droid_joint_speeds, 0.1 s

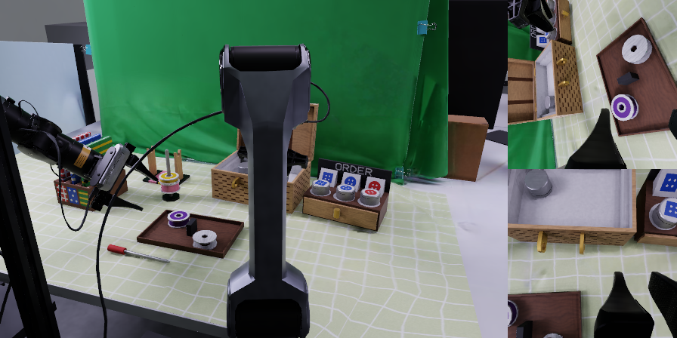R joints 22 96 -65 -21 34 38, 403 -189 129, 53 -1 -85, -3 -100 -1, 30. L joints -35 82 -31 65 -15 15, 263 56 116, 49 -62 -62, -65 22 -73, 60. Camera -370 -413 490, 87 31 -39, 34 -94 0

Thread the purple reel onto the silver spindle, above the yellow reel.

[0.00, 0.01, -0.03, 0.01, 0.01, -0.01, 0.70, -0.12, 0.12, -0.15, -0.01, 0.29, -0.71, 0.34]
